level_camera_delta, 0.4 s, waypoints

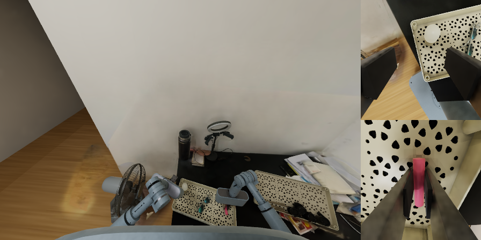R 274 857 285, 1 100 0, 99 -1 -13, 13. L -37 715 333, 22 90 37, 85 1 -53, 66. Base. Camera 875, 0 57 82, 100 1 0

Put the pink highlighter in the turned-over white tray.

R500500500500500500521 L500500500500500500499 B500500500
